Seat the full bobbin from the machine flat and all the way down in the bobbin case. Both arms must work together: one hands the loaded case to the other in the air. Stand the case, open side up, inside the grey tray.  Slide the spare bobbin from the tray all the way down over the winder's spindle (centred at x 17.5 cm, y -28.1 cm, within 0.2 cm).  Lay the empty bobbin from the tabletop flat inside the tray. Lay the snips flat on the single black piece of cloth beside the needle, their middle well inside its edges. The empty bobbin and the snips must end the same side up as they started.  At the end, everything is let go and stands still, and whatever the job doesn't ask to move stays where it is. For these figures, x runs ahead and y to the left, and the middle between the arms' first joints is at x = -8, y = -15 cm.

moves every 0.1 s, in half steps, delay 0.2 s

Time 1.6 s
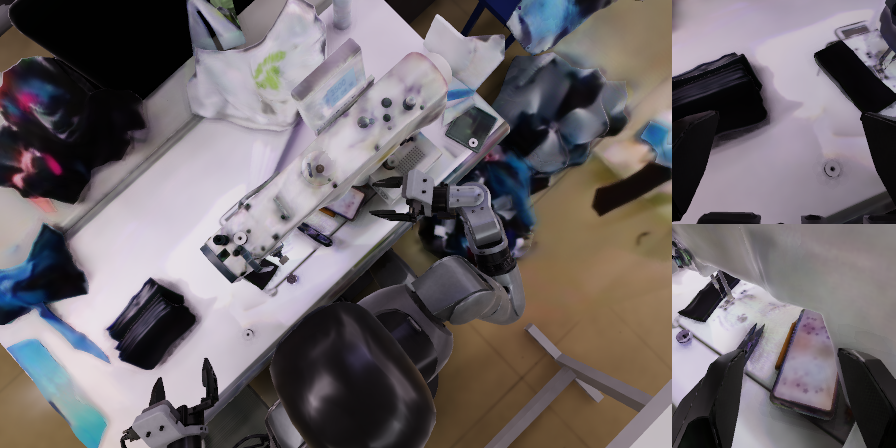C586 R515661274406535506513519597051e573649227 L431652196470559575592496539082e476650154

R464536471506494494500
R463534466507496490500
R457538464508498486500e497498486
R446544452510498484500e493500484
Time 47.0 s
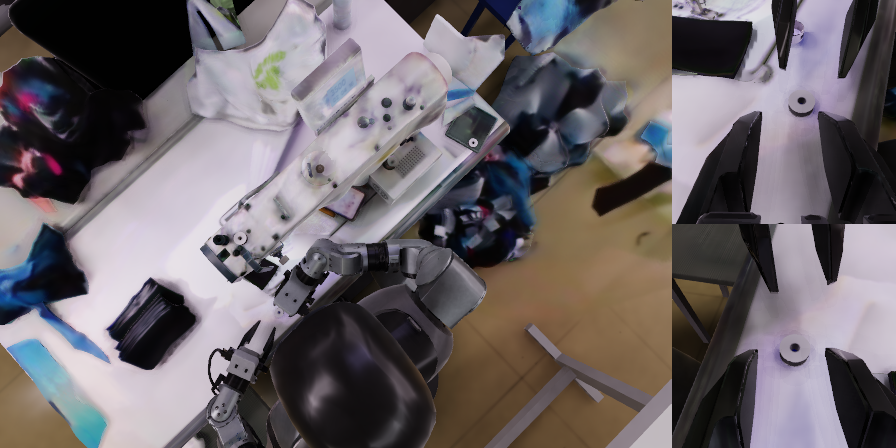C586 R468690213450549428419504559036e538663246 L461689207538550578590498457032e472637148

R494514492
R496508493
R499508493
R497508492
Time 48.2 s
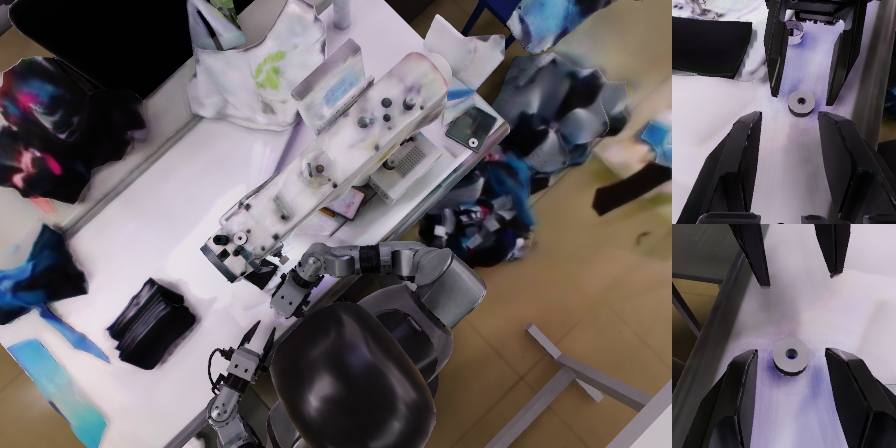C586 R466695211450549428419504559036e535663245 L461689207538550578590498457032e472637148

R500504494
R499504496501500501494
R500502497501500501494
R501502499501500501488
R501500499500500500488
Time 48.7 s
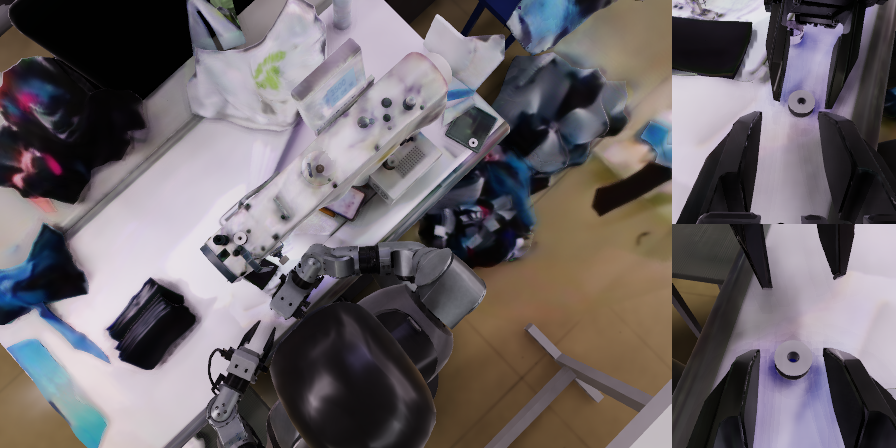C586 R466695211450548428419504559032e535663245 L461689207538550578590498457032e472637148

R501500499500500500488
R501500499500500500488
R500500500500500500489
R500500500501500499494
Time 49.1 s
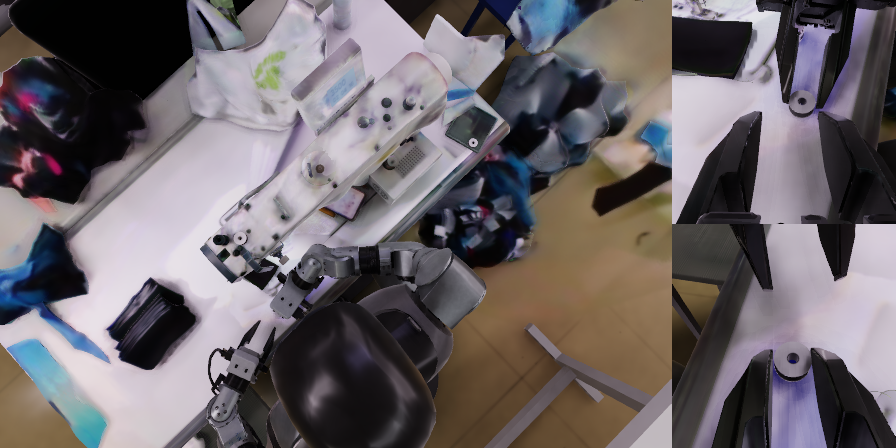C586 R466695211450548428419504559019e535663245 L461689207538550578590498457032e472637148

R501502501501500499494
R500498500500500500494
R500494500500500500504
R500486500
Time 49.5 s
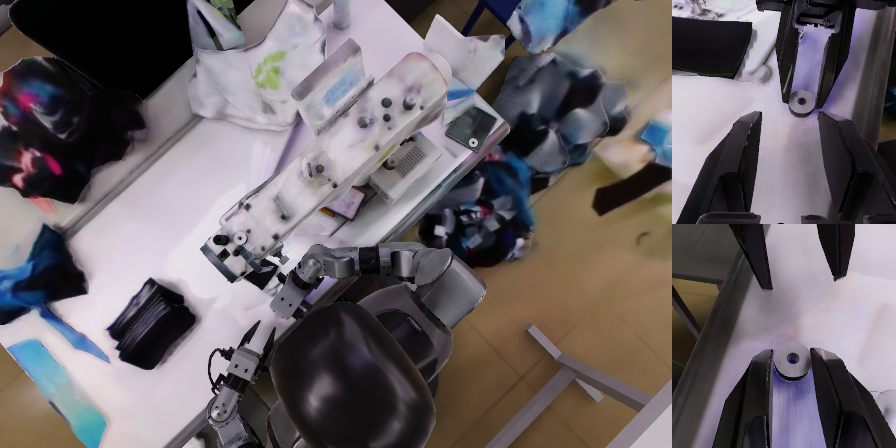C586 R466695211450548428419504559019e535663245 L461689207538550578590498457032e472637148

R500478500
R506474506
R510472513
R509482511
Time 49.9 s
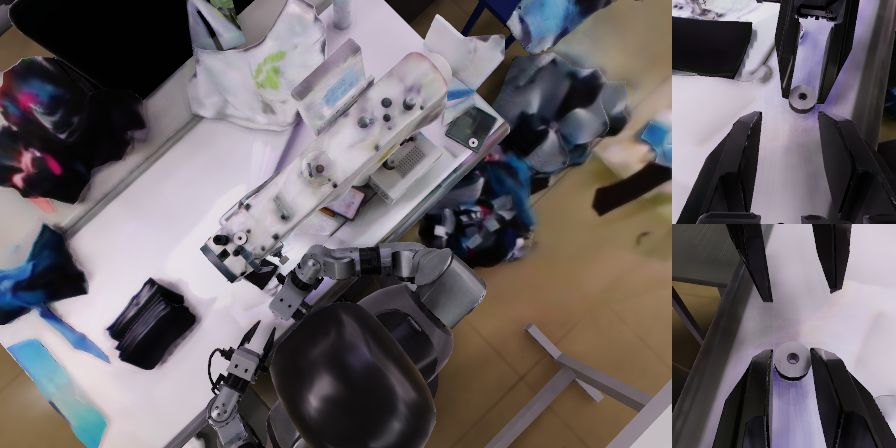C586 R466693210450548428419503559019e535663244 L461689207538550578590498457032e472637148

R501490507
R499498504
R499500504
hold
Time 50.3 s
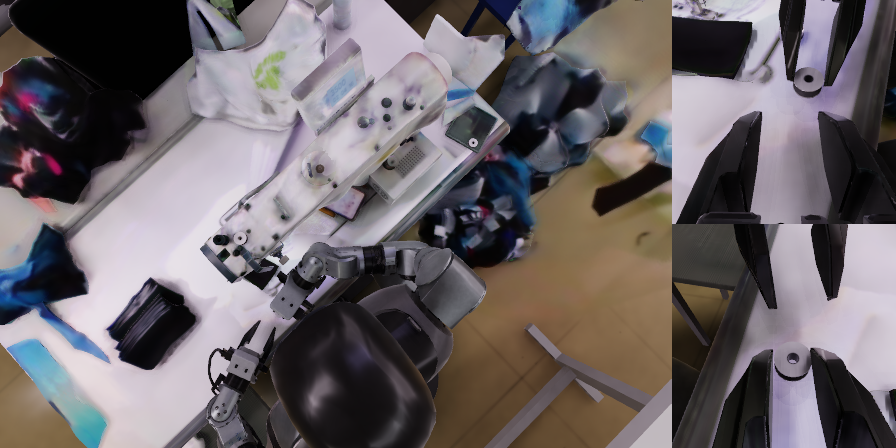C586 R467690211450548428419503559019e537663245 L461689207538550578590498457032e472637148

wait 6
R523500520499510501500
R547498538497520500500
R548492542496522501500
R544482544494522506500
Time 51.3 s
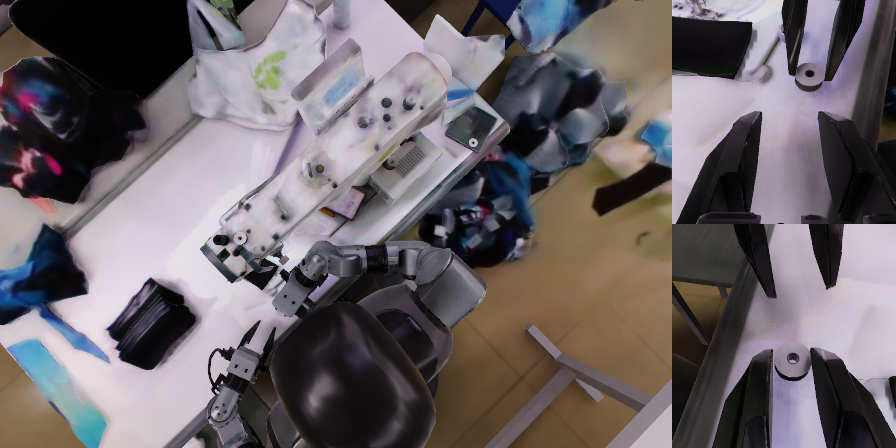C586 R468690213449549429420504560019e538663245 L461689207538550578590498457032e472637148

R548484545494526506500
R556484549494528506500
R533484532496520504500
R533484535497520506500
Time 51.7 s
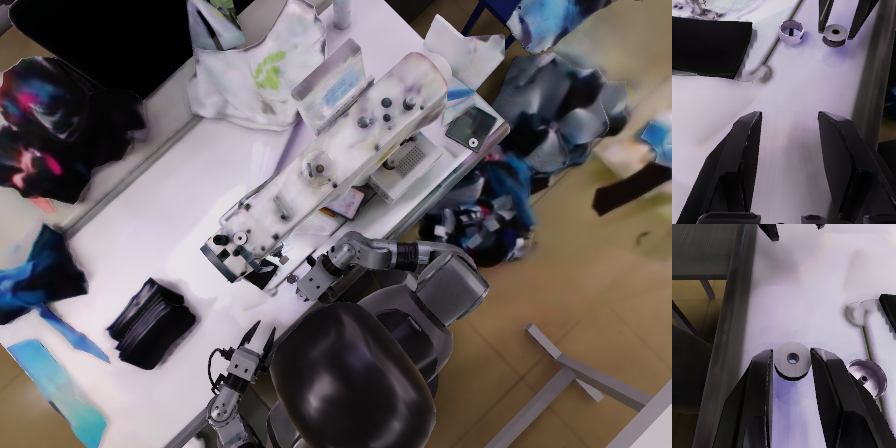C586 R479691221440549436430507571019e552662244 L461689207538550578590498457032e472637148

R544488541496524504500
R558490549494528503500
R556488555496530504500
R557488556496530504500
